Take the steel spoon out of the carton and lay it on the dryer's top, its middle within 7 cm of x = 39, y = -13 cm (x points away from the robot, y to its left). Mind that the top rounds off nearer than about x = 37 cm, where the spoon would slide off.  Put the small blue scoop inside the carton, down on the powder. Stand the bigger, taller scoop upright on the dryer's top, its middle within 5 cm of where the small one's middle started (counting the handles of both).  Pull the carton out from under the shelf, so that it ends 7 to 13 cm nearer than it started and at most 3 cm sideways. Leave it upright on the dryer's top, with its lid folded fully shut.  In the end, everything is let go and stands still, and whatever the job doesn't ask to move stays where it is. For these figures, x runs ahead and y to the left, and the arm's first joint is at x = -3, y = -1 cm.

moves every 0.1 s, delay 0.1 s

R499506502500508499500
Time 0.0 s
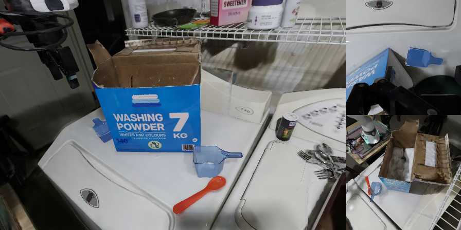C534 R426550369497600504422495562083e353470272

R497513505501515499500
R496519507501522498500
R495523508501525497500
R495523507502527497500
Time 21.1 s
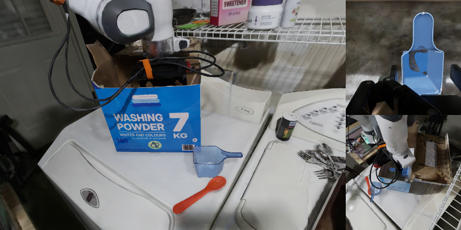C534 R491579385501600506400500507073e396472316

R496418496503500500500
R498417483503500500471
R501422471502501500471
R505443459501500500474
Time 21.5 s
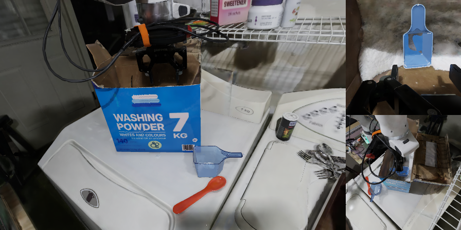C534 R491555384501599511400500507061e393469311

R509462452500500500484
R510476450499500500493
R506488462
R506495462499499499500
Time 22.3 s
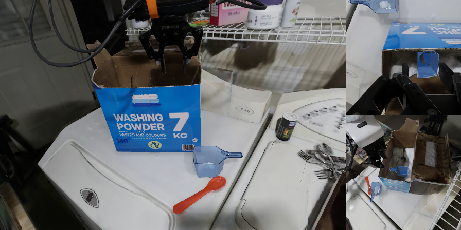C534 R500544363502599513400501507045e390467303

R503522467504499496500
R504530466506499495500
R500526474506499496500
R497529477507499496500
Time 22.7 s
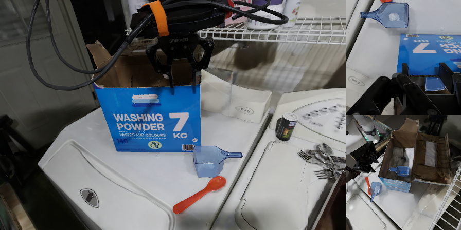C534 R505551352506599515400505507045e390467300

R496532480507499496500
R497537480508499496500
R495530484506499497500
R495533484507499496500
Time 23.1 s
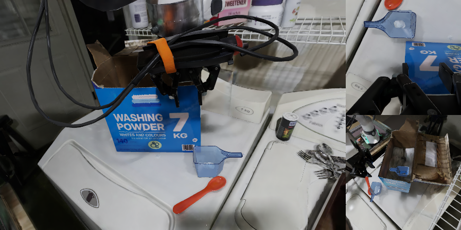C534 R507560346509597521401508506045e390467299

R496536485508499494500
R496540484509499494500
R495535485507500495500
R495532487506500496500
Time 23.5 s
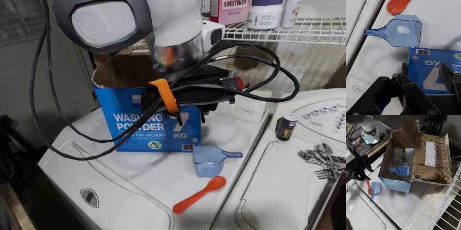C534 R508569342513595527401512506045e390467298

R496527491505500496500
R496524493505500496500
R496522493504500497500
R496519493503500497500
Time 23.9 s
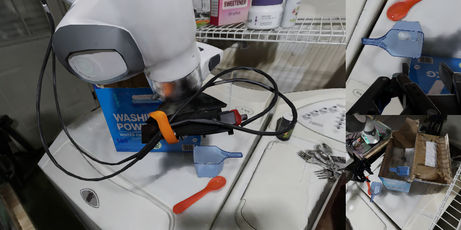C534 R508576340516593532401515506045e391467299

R496516494503500498500
R496514495503500498500
R496512495
R496512494502500498500
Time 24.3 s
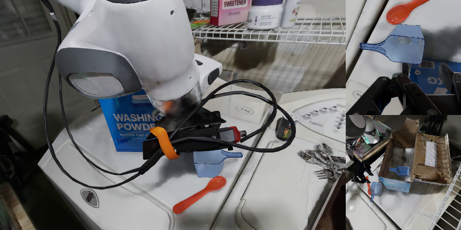C534 R509580338518592534402517507045e393468300

R496512494
R495510495
R495507496
R495505498
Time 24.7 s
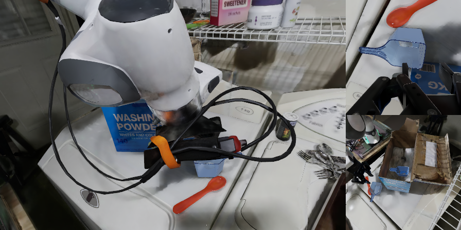C534 R509583337519592535402518507045e394468301

R495503498
R495503498
R495503498
R495502499
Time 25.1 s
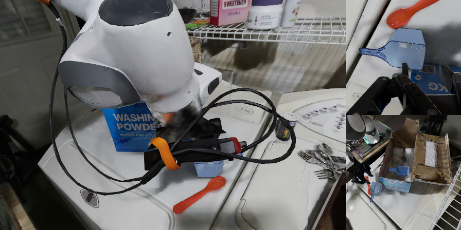C534 R509584337519592535402518507045e394468301

R495501499
R496499500
R497497501
R498496502
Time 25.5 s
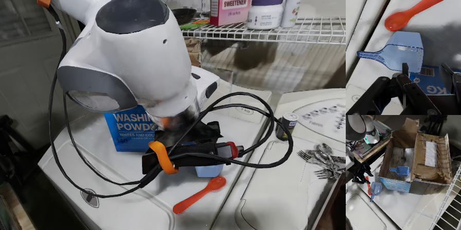C534 R508585336519592535402518507045e394468301

R498496502
R499498502
hold
hold
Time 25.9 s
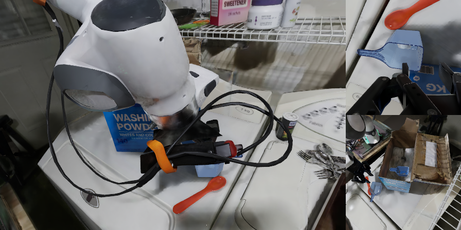C534 R508584337520591536402518507045e393468300

hold
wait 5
R500514506
R500526511
R501530512
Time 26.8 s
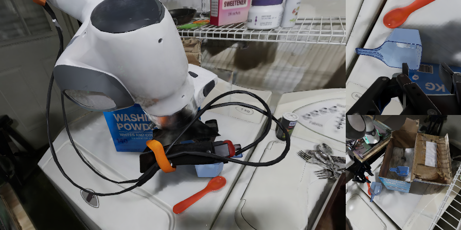C534 R507585338519591537402518507045e394468301

R504533511
R507531509
R509527508
R510519505
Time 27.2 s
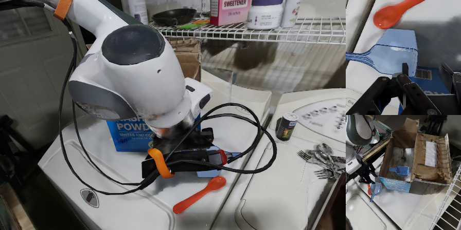C534 R506594342519591537402517507045e398470305

R512515505
R513511505
R513510505
R512511505
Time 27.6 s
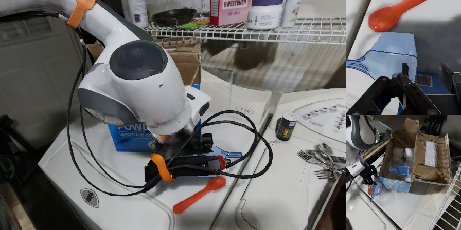C534 R506598343519591536402517507045e400471308

R512511505
R512512505
R512511504
R512509503500499499460
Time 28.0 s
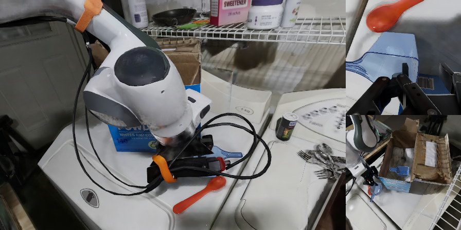C534 R507600344519591536402518507045e402472310

R511506501500499499460
R511504500500500499460
R510502500500500499467
R510501500500500499477
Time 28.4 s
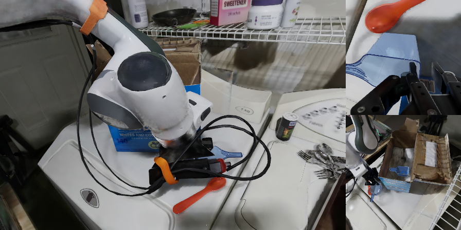C534 R507602344519591537402518507019e403473311

R509501501499500500486
R508502500
R506502500
R503502500
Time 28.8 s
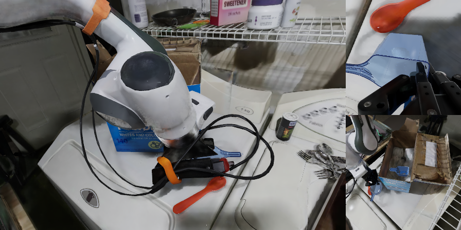C534 R509602345520591536402519507003e404473312

hold
R498502499
R497502499
R497502499
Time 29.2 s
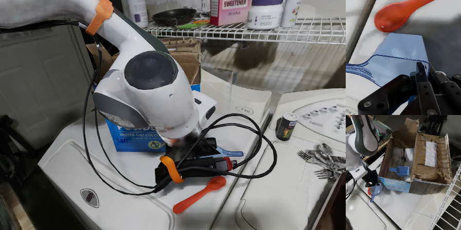C534 R510602345520591536402519507003e405474312

R497502499
R497502499
R497502499
R497502499
R497502499
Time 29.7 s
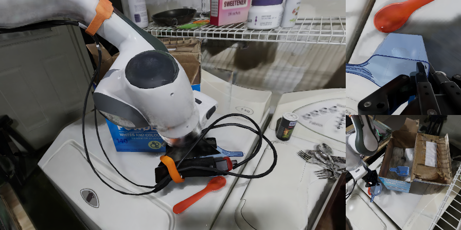C534 R510602345520591536402519507003e405474312

R497502500
R497502500
R497502500
R497502500
R493478500
R488454500500501500498
R471439501501508500498
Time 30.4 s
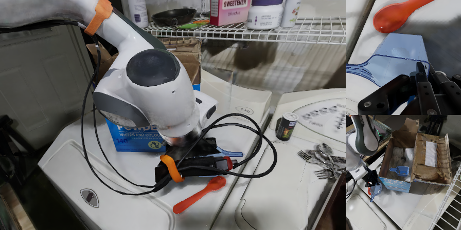C534 R510601344518592534402517506003e403473311

R455427503503515498498
R456440506505513497498
R465457506506509496498
R478474505506505496498
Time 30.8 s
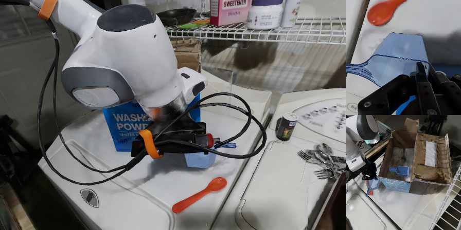C534 R501586344520593530403515517003e392468301

R490485502504503496498
R498489503503502495498
R501490503502501495498
R501490504503501496498
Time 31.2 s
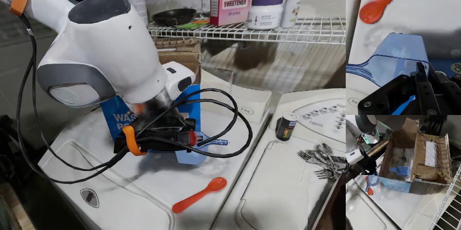C534 R498585344522592531403516519003e387466297

R499491503502500498498
R499493502
R500496500
hold
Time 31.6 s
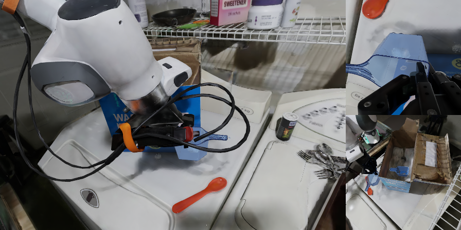C534 R498582345524591533404519519003e386466295

hold
R500502500
R500502501
hold
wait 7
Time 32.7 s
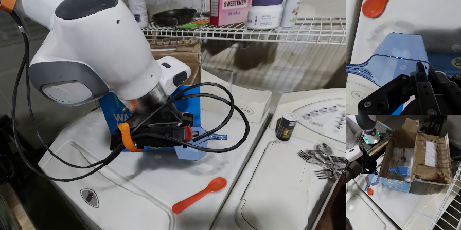C534 R498582345524591533404518520003e385466295

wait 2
R502499500
R502499500
R489492502501505500498
R476486504501509500498
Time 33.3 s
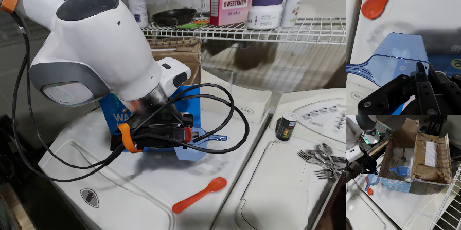C534 R498582345524591533404518520003e384466294

R462479505500513499498
R465480503501511498498
R459477501502512497498
R456477498502513497498
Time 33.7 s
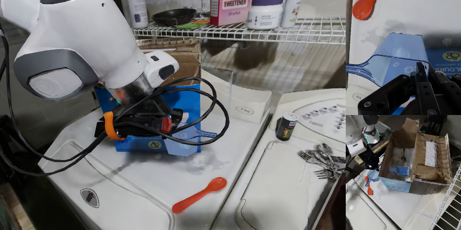C534 R491578348526592530406517530003e378465290

R452476498501515498498
R461481497501512497498
R459480497501512498498
R456480495500513498498
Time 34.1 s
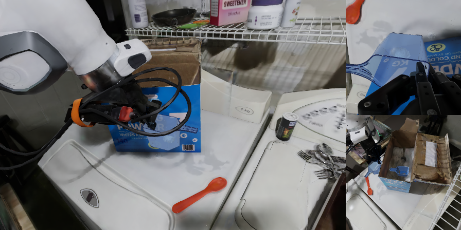C534 R481573349530592527410517540003e367466286

R452478496499515499498
R461483495499512498498
R460482494499513498498
R458482492499514498498
